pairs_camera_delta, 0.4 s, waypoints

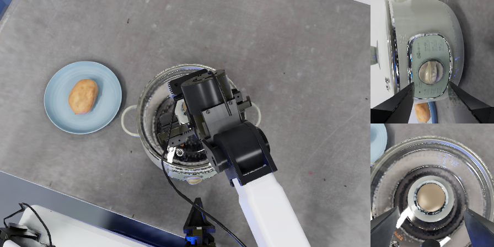R 21 -21 622, -18 -21 96, 93 -35 9, 70. L 26 174 682, -1 -82 58, 4 57 82, 37. Camera 812, 0 -25 -97

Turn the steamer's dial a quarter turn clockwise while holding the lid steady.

R: position x=+4 y=+4 z=-24 rotation rx=+0.7 ry=-0.2 rz=+0.1 grip=-1 | L: position x=-5 y=+5 z=+0 rotation rx=-2.2 ry=-1.3 rz=-0.7 grip=+1
